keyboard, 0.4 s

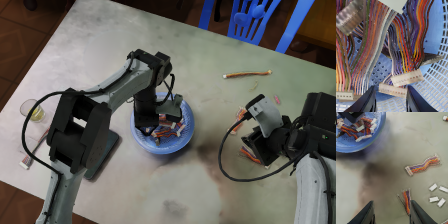R 197 685 253, -36 82 44, 79 2 61, 36. L -61 847 336, -1 96 -29, 9 -29 -95, 31. Camera 872, 0 91 42, 100 0 0

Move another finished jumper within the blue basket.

L> s1 x1
